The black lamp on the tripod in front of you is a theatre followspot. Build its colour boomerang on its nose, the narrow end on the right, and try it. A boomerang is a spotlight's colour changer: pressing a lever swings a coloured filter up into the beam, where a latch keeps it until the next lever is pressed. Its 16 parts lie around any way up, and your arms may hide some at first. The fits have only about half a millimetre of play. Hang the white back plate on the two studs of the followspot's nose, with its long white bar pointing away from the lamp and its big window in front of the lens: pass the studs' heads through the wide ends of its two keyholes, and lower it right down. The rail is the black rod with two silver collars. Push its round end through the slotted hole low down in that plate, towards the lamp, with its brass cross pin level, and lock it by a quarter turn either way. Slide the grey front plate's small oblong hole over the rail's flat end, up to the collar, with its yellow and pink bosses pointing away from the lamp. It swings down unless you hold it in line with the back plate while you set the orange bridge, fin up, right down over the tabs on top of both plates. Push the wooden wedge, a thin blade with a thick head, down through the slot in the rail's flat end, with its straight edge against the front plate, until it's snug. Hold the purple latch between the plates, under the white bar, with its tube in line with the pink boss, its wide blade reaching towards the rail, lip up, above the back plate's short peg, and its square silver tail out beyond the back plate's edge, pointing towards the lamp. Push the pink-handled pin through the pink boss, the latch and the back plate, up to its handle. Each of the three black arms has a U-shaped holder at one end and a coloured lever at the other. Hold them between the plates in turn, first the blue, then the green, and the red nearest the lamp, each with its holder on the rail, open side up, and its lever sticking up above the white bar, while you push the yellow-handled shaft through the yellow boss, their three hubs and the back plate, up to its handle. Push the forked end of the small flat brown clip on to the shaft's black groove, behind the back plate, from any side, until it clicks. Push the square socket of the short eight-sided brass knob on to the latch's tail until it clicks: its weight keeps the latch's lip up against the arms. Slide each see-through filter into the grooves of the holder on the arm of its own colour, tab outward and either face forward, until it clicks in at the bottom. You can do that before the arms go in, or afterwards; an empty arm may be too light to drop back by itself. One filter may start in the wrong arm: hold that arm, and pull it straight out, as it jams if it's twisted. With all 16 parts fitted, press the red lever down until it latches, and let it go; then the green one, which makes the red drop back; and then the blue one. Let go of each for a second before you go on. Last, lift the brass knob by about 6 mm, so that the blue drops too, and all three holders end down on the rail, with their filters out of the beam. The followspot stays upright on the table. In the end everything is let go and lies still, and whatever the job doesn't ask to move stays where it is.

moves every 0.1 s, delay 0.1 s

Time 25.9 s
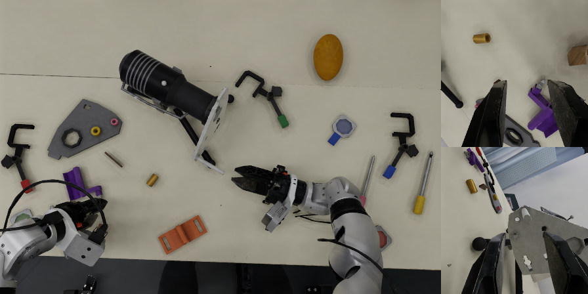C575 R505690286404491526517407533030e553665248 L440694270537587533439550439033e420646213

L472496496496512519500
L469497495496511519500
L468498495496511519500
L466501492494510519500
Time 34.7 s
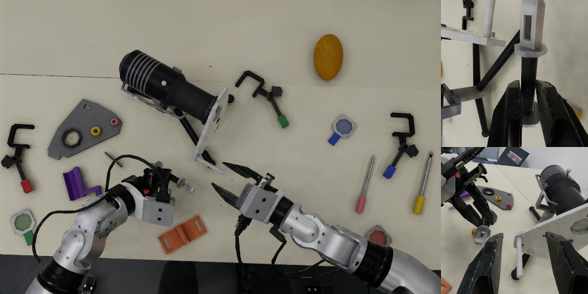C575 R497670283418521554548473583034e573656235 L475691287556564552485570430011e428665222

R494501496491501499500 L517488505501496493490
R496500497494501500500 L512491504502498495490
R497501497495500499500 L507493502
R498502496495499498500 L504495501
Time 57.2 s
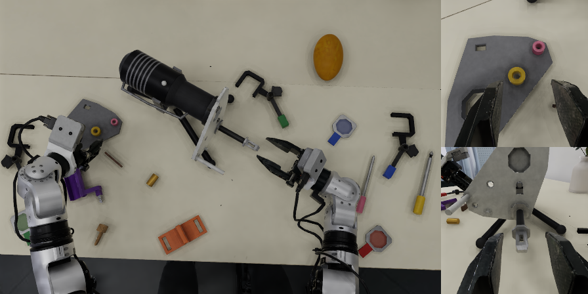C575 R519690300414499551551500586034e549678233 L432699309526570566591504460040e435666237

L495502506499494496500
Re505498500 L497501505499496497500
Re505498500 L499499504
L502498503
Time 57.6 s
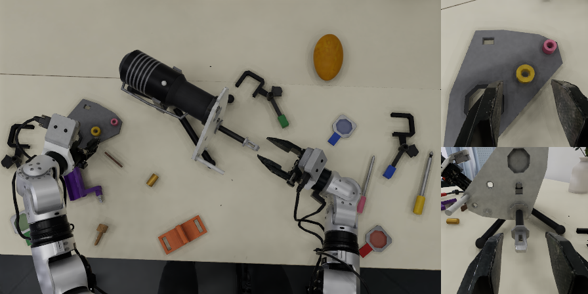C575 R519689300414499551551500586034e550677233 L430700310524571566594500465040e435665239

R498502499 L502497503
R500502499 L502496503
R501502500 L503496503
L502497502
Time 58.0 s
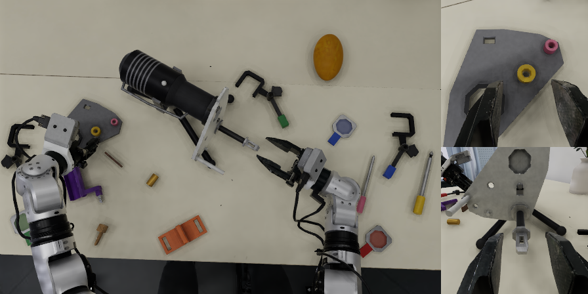C575 R519689300414498550550500587034e550677233 L429700310524571566594500466040e435665239

L502498502
L502499501
L501499501
hold
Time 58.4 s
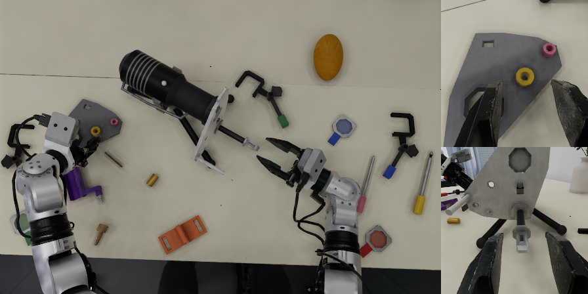C575 R519690300414499550550500587034e550677233 L430699311525570567594500466040e435665240

hold
hold
L500506502
L501510504
L501512505
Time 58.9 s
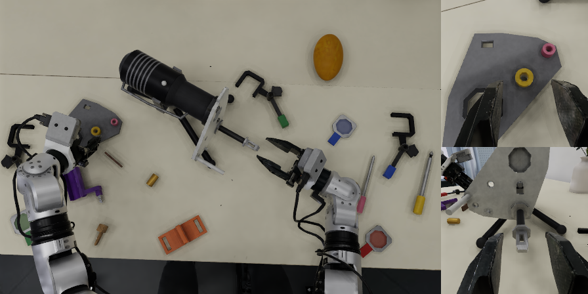C575 R519690300414499550550500586034e550677233 L430700311525570566594500466040e436665240

L500511504
L499508502
L499508502
L500508503
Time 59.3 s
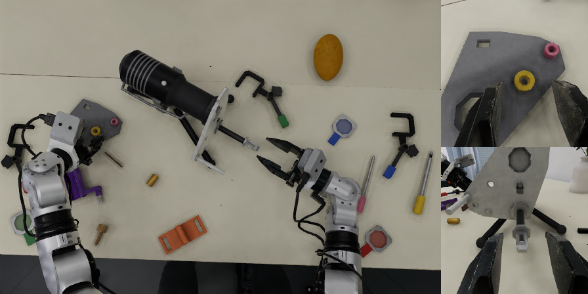C575 R519690300414499550550500586034e550677233 L431703312526570567594498466040e437665242

L501509504
L500508503
L499506501
L499503500
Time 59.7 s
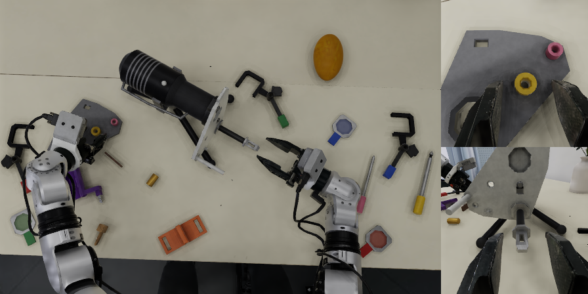C575 R519690300414499550550500586034e550677233 L431705314525570567594498466040e438665243

L500502500500500502460
L500501500500500502460
L500501500500500502472
L499502499499500501481
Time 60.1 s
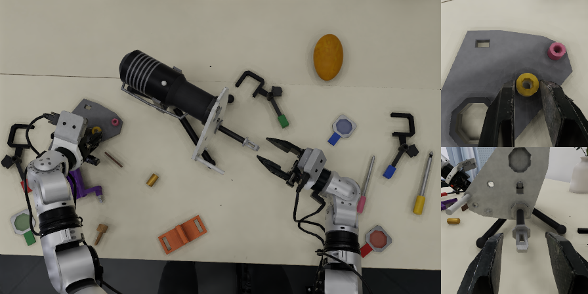C575 R519690300414499550550500586034e550677233 L431706314525570567594499466019e438665243

L499502499500500501481
L499502499499500500481
hold
L499502499
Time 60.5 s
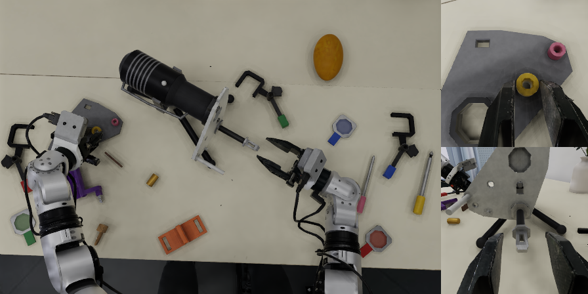C575 R519690300414499550550500586034e550677233 L431706314525570567594500465019e438665243

hold
hold
hold
hold
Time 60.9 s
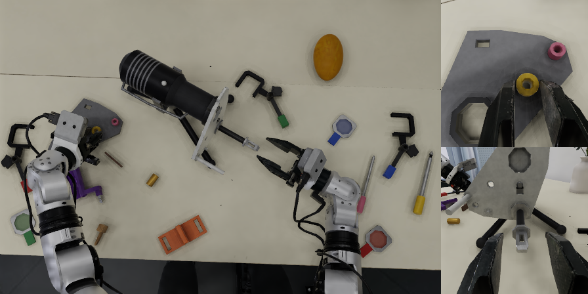C575 R519690300414499550550500586034e550677233 L431706314525570567594500465019e438665243

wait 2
Le489492496
Le481480495
L503501499e478471497
L508502500501500497490e484471501
L505502499
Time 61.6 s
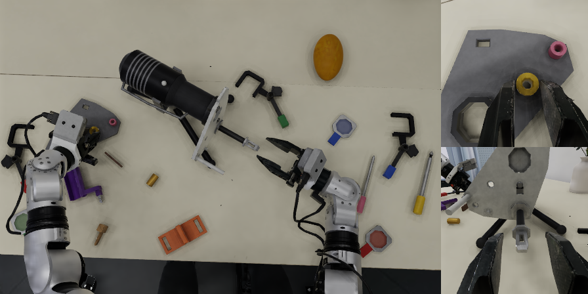C575 R519690300414499550550500586034e550677233 L431706314524571566593502464020e433659243

L494502497500497499490
L487500497499495501490
L485499497499494502490
L485499497499494502490
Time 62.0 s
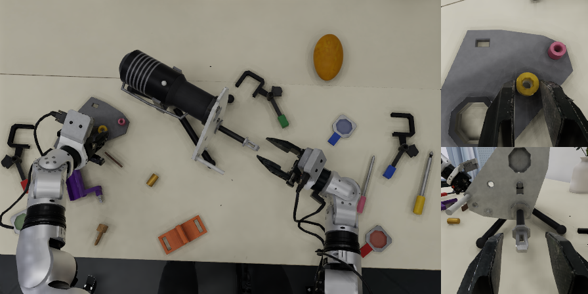C575 R519690300414499550550500586034e550677233 L435706315528569566592500461019e432656243

L488499499500495501490
L491499499500497500490
L494499500
L496499500
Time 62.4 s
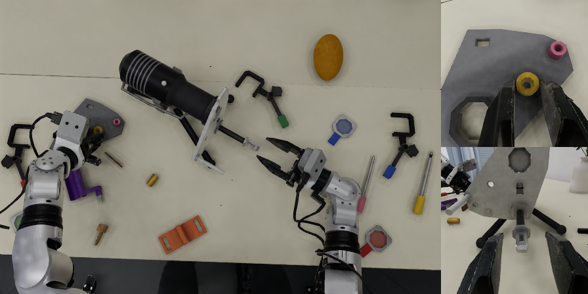C575 R519690300414499550550500586034e550677233 L432706314526570567593500464019e431655243

L497499500
L498499500
hold
hold
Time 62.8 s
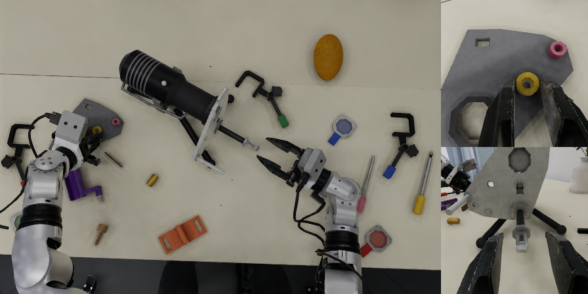C575 R519690300414499550550500586034e550677233 L432706314525570567594500465020e431655243

hold
R514495499503502498500 L500493500
R528491498506504497500 L500487501
R539486497509506496500 L501482502
R528488498507505498500 L505483505503501499490
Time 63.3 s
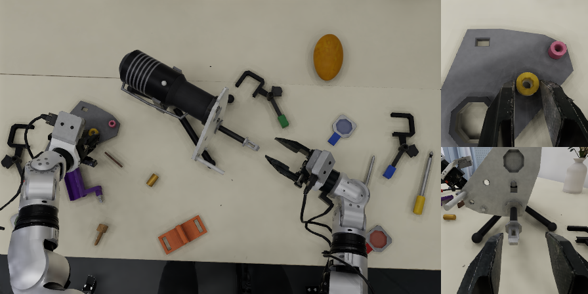C575 R525688299415500553553495585034e553677232 L430705312523573565594500466020e430654243

R535480495511506496500 L505466520511499501490
R545472493515507493500 L504450534517497504490
R550469491515508493500 L504444537520496505490
R543471491512508496500 L506447534519497504490
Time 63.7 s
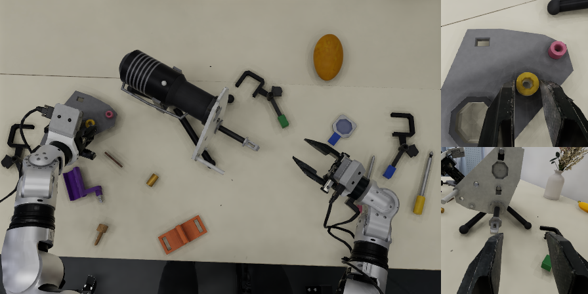C575 R538682297419499559558481579034e559675228 L430697317519568571595506470020e429651243

R538475491509507499500 L506451529518498503490
R528481494507505499500 L505460524515499502490
R529484493502505501500 L507459522515499501490
R534487491497506503500e518488487 L508455523517499502490
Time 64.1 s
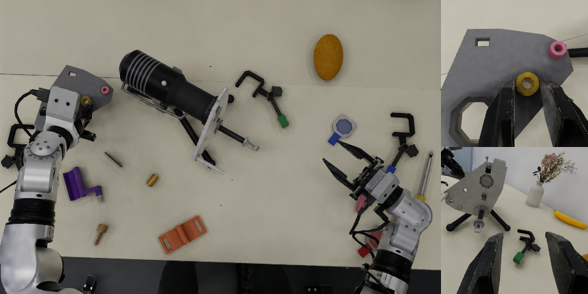C575 R550674294423495564562471573034e564673225 L431686324513558580596513475020e429649244

R542486490495508504500e521485485 L512447526519500502490
R530488493497506504500 L510456521516500501490
R534484489493504504500 L516448522518500501490
R545475484490504501500 L522438525521500501490
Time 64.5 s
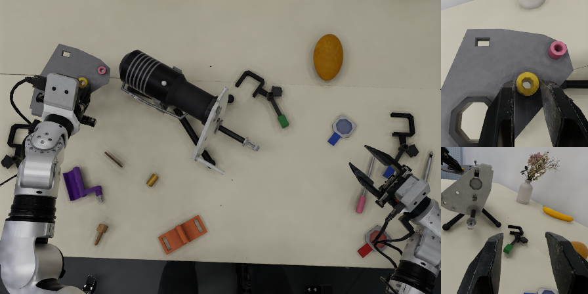C575 R560670291427496568567475570034e568669221 L432676330510548587596518479020e430648245

R537478487492503500500 L527434524523501500490
R519489493496502502500 L527440519521501499490
R506498498 L526446514519502499490
R505499499 L521455511515502499490
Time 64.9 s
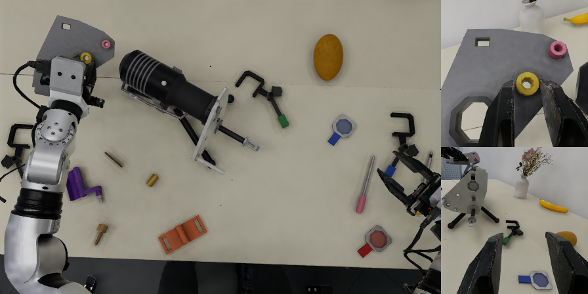C575 R570665287428501570569482571034e574663219 L439661336508531595596523484020e431647247

R504498499e505493496 L523457508515502499490
R504498499e505492495 L527455508516503498490
R503500499 L534449508517504498490
L525457506514503498490
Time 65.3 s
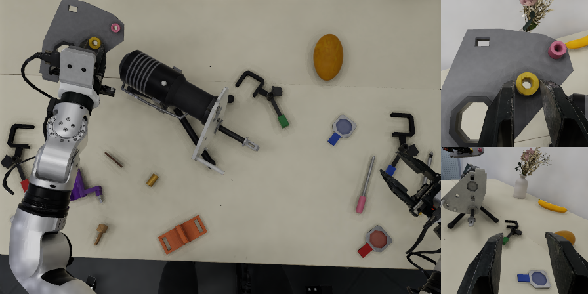C575 R570664287429501570569482570034e575662218 L446651338509520598596524486020e433647249

L527459503514504498490
L531460501514505497490
L540455500515506496490
L529461500513505497490
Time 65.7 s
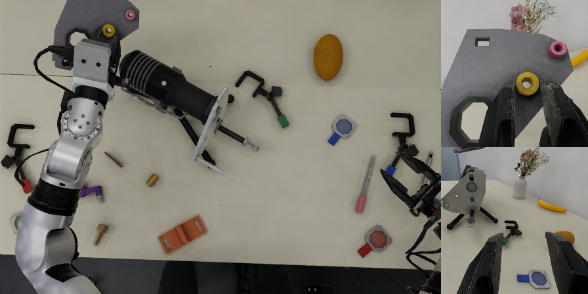C575 R571664287429501571569483570034e575662218 L455643339512510599596523485020e435646251

L531464498512505497490
L534465496512505496490
Re504494498 L545462494513508496490
Re504494498 L532468495511506497490
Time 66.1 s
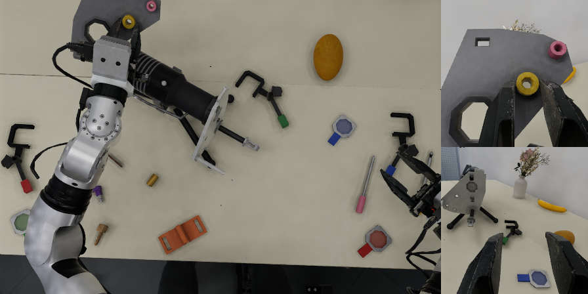C575 R571664287429501571569483570034e575661218 L465637338517502599596522483020e438647254

L532472493509506497490
L537474491509507496490
L547472488509509495490
L534475491508507496490
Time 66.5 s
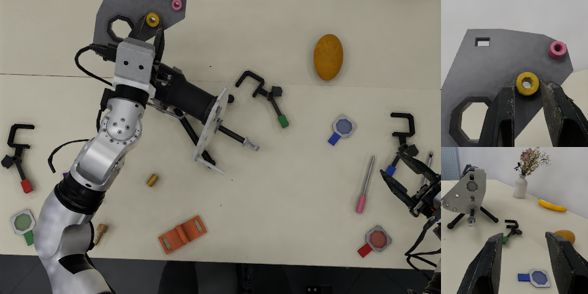C575 R571664287429501571569483570034e576660217 L475633336523497597595520478020e441647256

L533478489507507496490
L536481487507508496490
L547481483506510495490
L534481487506507496490
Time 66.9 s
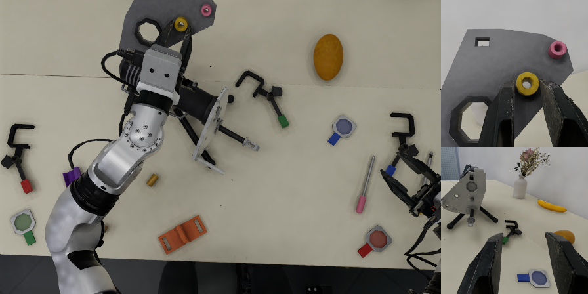C575 R571664287429501571569483570034e576660217 L486631333529494595594518472020e444648258

L533484486505507496490
L535488484504508497490
Re503495498 L544489480504510496490
Re503494498 L532487485504508496490
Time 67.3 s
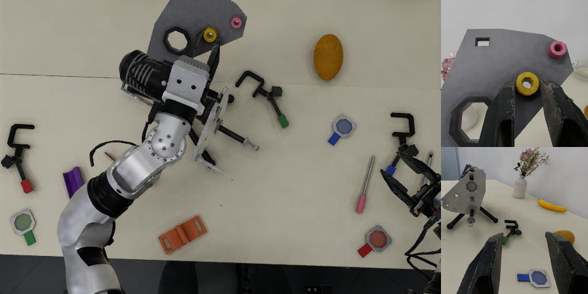C575 R571664287429501571569483570034e576660217 L497632329536494593592517465020e448650259

L531490484503508496490
L532493482502508496490
L541496477501510496490
L529493483502507497490
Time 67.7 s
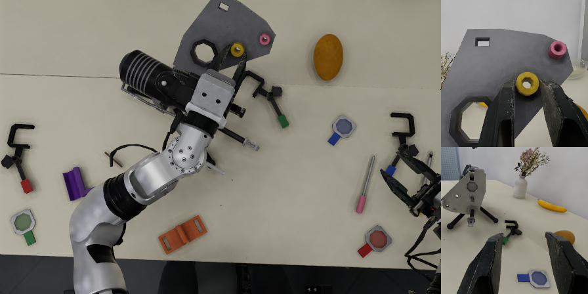C575 R571664287429501571569483570034e577659217 L507635323543495590589514458020e451652260

L527497483500506497490
L529501481499507497490
L537505476498509496490
L525500482499507497490
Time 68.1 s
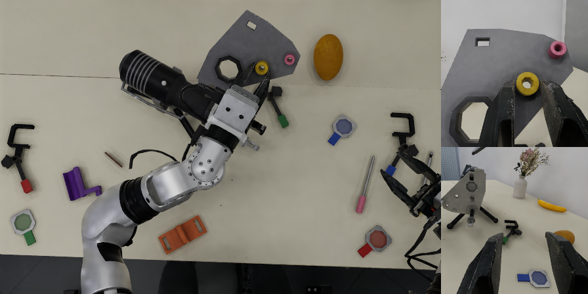C575 R571664287429501571569483570034e577659217 L517639318550500587586512451020e455654261

L523502481499506497490
L524506479497506498490
L531511475495507498490
L523503481498506497490
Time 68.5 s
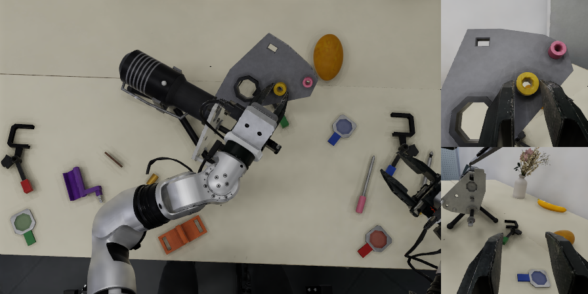C575 R571664287429501571569483570034e577658217 L524645311555506584583510445020e459656260

L520506481497505498490
L519510479496504498490
Re503495499 L525515474493505498490
Re503494499 L519507481496505498490
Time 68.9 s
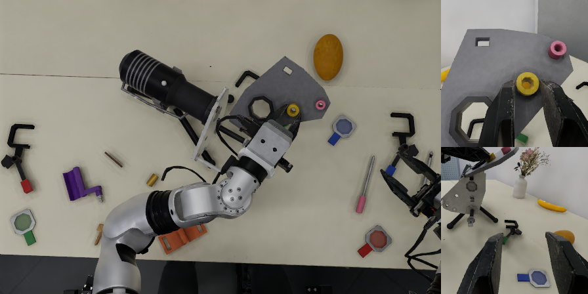C575 R571664287429501571569483570034e577658217 L530653305558514580580507441020e462659259

L517508481495504499490
L516513480494503499490
L519521474491503500490
L515510481495503499490
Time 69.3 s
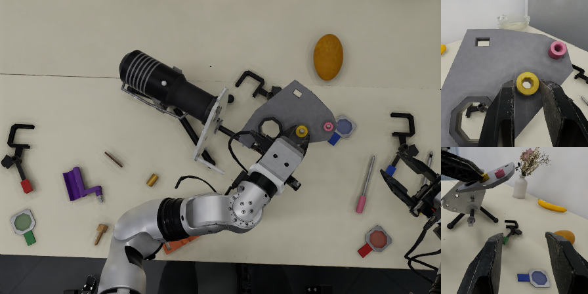C575 R571664287429501571569483570034e577657217 L535661299559524577579504438020e466663257

L512511482494502499490
L511516481492501500490
L513525476489500501490
L511514482493501500490
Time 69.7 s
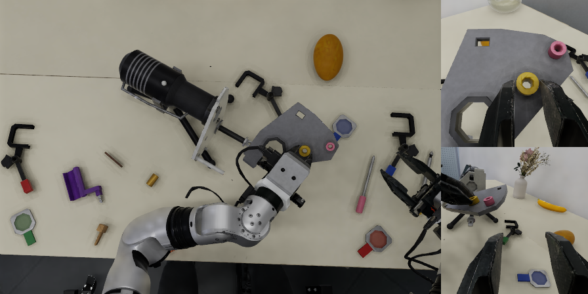C575 R571664287429501571569483570034e577657217 L537671292558535573578500438020e468666255

L507515483493499501490
L504519483492498502490
L505525479489497503490
L502526480489496504490
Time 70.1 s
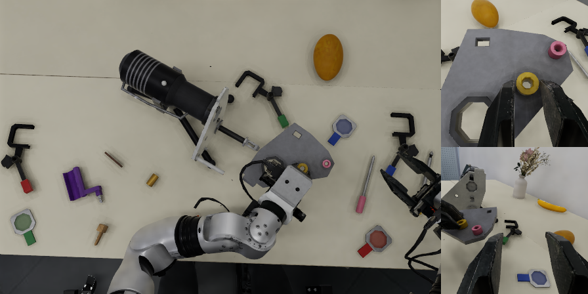C575 R571664287429501571569483570034e577657217 L537681286553547570580499440020e471670251

L501525481489496504490
L499523484490496504490
L502511489494497501490
L503507491496498500490
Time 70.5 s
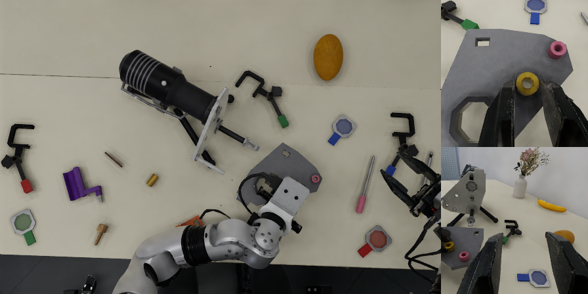C575 R571664287429501571569483570034e577657217 L535692281544561566584499445020e472673248

L503506491497498500490
L503506490497498500490
L504504491497498499490
L505501493498498499490
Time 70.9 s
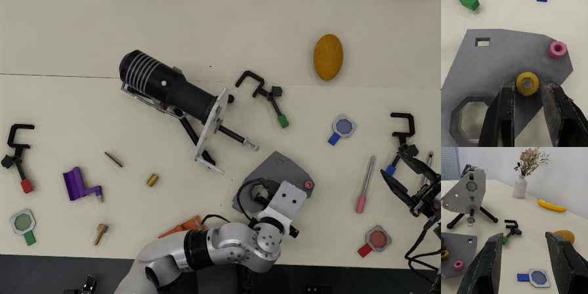C575 R571664287429501571569483570034e577657217 L533697279538567564585501448020e473674246

Re502495500 L505500494498498498490
Re502495499 L506499494498499498490
L505499495498499497490
L506499495499499497490
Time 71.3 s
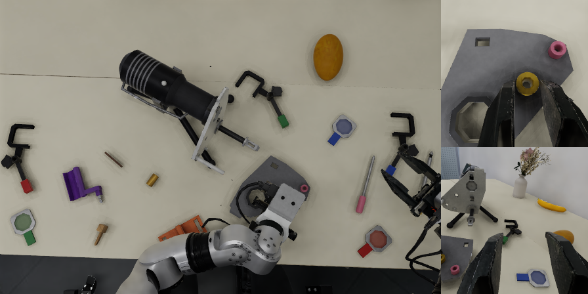C575 R571664287429501571569482570034e578656217 L531700277534570563587503450020e473675244

L507497495499499497490
L507494497500499497490
L509492497501500496490
L509492498501500495490
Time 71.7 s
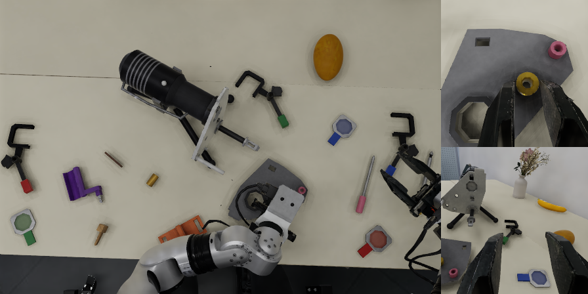C575 R571664287429501571569483570034e578656217 L531702277532572562587503452020e473676244

L509491498501501495490
L509491498501501495490
L507492499501501496490
L504495500
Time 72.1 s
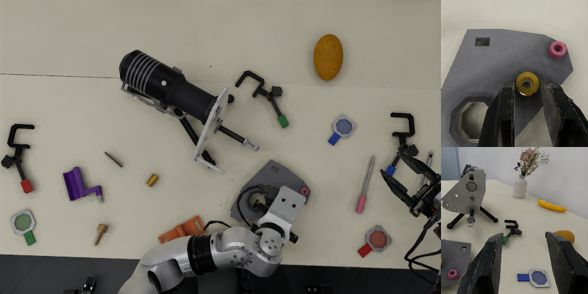C575 R571664287429501571569483570034e578656217 L532701276534571562587501451020e474676244

L502497500
L501497501
L501498501
hold
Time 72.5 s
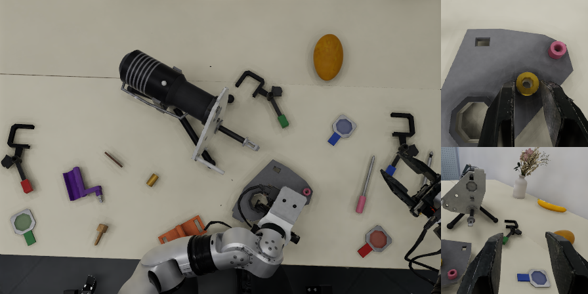C575 R571664287429501571569483570034e578656217 L533700276535570562587500451020e474676244

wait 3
L500504500
L500508500
L500511499
L499514499499499501490
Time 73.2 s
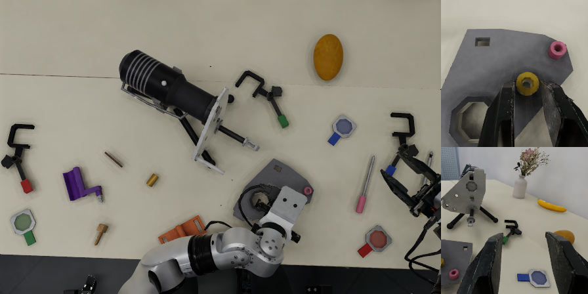C575 R571664287429501571569483570034e578656217 L533701276536570562587499451020e474676244

L498514499
L497515499
L498510498
L498507499
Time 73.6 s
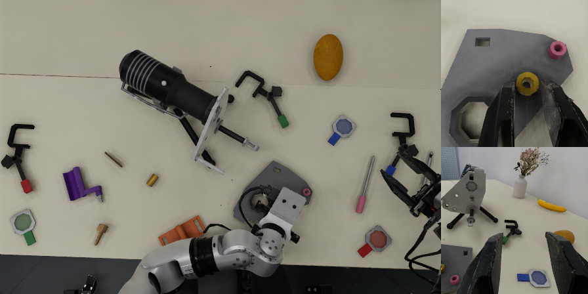C575 R571664287429501571569483570034e578656217 L533705276535570562587499451020e474676243

L498504499499500501523
L498504499499500501523
L498503499499500501520
L498503499
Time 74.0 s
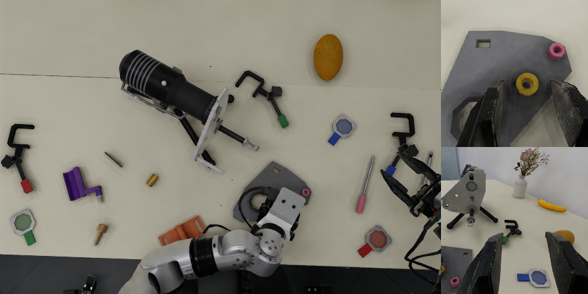C575 R571664287429501571569483570034e578656217 L533705276535570562587499451040e474676243

L498503499
L499502498
L499502498
L500502499
hold
L499496497
L499491496
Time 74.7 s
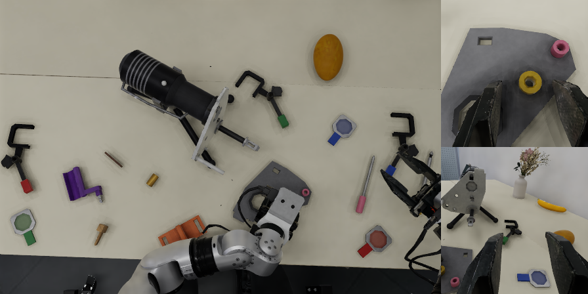C575 R571664287429501571569483570034e578656217 L533706276534571562588500452042e473676242

L499489495
L499492498
L499493498
L498493498
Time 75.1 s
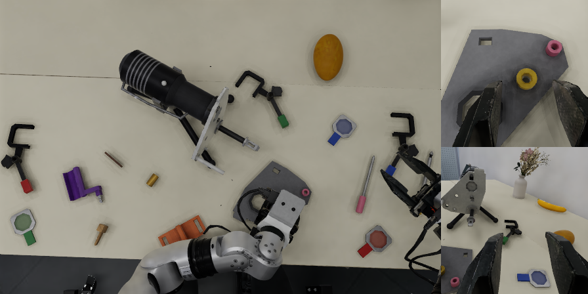C575 R571664287429501571569483570034e578656217 L532703275535571562587500451042e473676242

L498491497
L498491497
L499494498
L500497499e503503495
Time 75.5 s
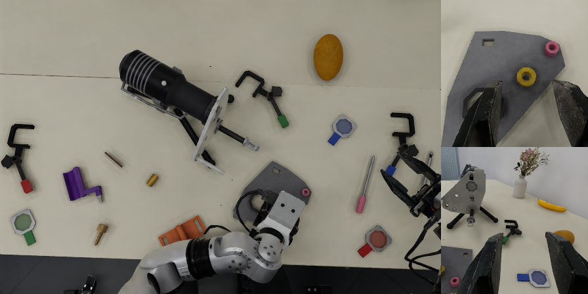C575 R571664287429501571569483570034e578656217 L532701274534571562587500451042e473677242

Le503503495
L500498501
L500497503
L501497502
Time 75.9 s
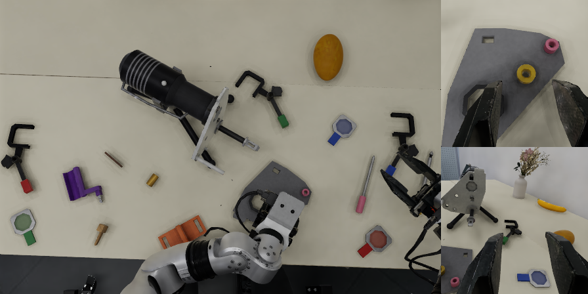C575 R571664287429501571569483570034e578656217 L531701273534571561587500451042e474677241

L500498501
hold
hold
hold
